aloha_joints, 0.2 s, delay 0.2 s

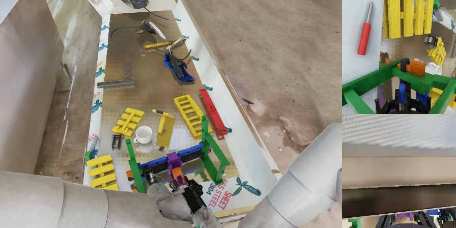R joints 106 9 -137 -125 -71 46 77, 422 -9 40, 90 21 -39, -24 97 -1, 28. L joints -126 12 131 -117 57 -49 -54, 450 95 51, 70 17 -70, 68 16 72, 11. Camera 121 71 694, 68 -10 -73, -15 -99 0
[-2.191, 0.214, 2.288, -2.049, 0.997, -0.855, -0.936, 0.16, 1.856, 0.164, -2.399, -2.177, -1.245, 0.803, 1.349, 0.41]

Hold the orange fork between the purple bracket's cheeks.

[-2.191, 0.214, 2.288, -2.049, 0.997, -0.855, -0.936, 0.00, 1.855, 0.182, -2.382, -2.152, -1.216, 0.773, 1.308, 0.00]
